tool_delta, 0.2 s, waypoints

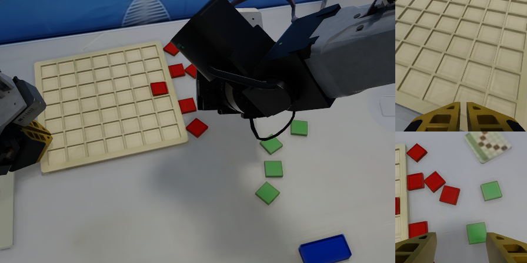R 45 487 398, -10 75 65, 99 5 9, 42. L -220 527 334, 63 63 45, 56 3 -83, 4. Camera 546, 0 84 55, 100 0 0

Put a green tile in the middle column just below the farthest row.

R483568480500498509501 L487509503498494496499
